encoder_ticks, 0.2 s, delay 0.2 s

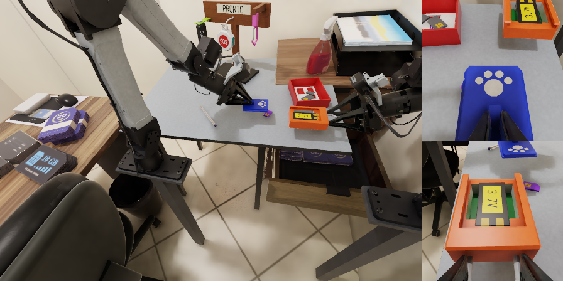R joints 0 101 37 -30 -66 -94, 221 -156 55, -3 91 -41, 100 3 0, 40. L joints -20 94 37 -1 51 50, 258 82 68, 6 -84 -54, -100 -8 1, 9. Camera -241 4 438, 62 29 -73, 28 -95 -14
2050,3193,2466,1711,1300,981,40,1826,3121,2470,2041,2623,2620,9

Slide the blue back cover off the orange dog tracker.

2050,3193,2466,1711,1300,981,0,1956,3218,2584,1871,2685,2826,0
